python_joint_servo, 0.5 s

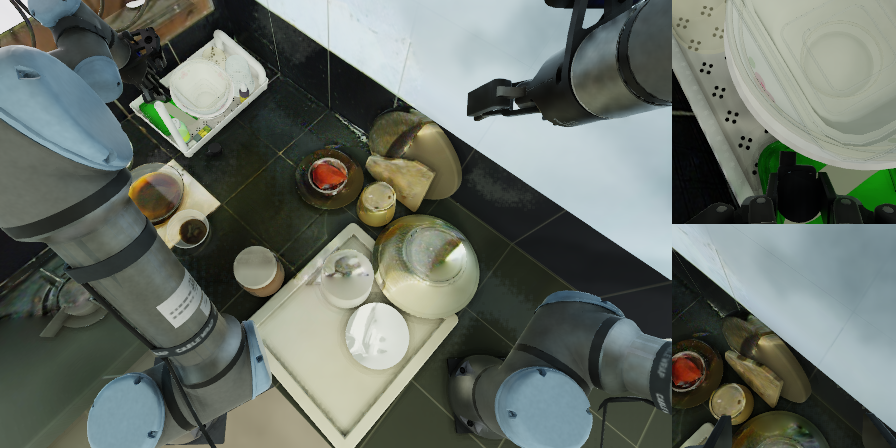R joints -42 -54 -111 -86 69 45, 376 -235 410, 48 -2 -87, -2 -100 1, 88. L joints -65 -123 -89 -47 78 95, 724 444 82, 27 -10 -96, -91 -34 -22, 30. Camera 81 1 761, 37 -1 -93, -1 -100 0
right.servo_j([-0.737, -0.936, -1.937, -1.495, 1.197, 0.780])
right.gripper.move(0.088)
left.servo_j([-1.127, -2.140, -1.553, -0.818, 1.368, 1.654])
left.gripper.move(0.030)

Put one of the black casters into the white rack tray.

left.servo_j([-1.131, -2.159, -1.557, -0.794, 1.369, 1.650])
left.gripper.move(0.046)
